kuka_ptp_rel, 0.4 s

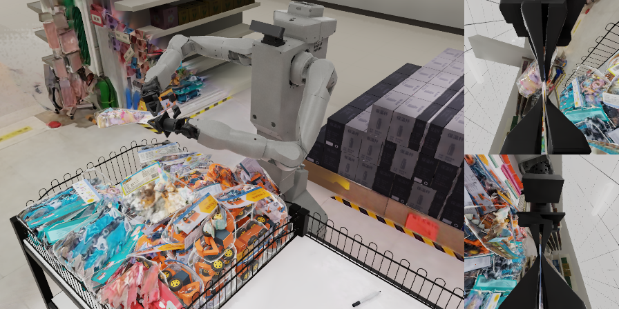R joints -68 -80 78 108 -6 26 7, 607 -252 604, 55 82 -15, 30 -3 95, 1. L joints 52 16 -54 -86 -17 -13 30, 650 -235 592, 25 -96 -12, -33 4 -94, 2. Camera 1569 1067 1482, -62 -55 -56, -67 75 0

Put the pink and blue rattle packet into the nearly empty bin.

R: PTP_REL {A1 0.14, A2 -0.04, A3 -0.05, A4 0.04, A5 0.24, A6 0.03, A7 -0.62}
R: GRIP(36.1)
L: PTP_REL {A1 -0.08, A2 -0.10, A3 -0.17, A4 0.22, A5 0.02, A6 -0.03, A7 -0.10}
L: GRIP(0.0)
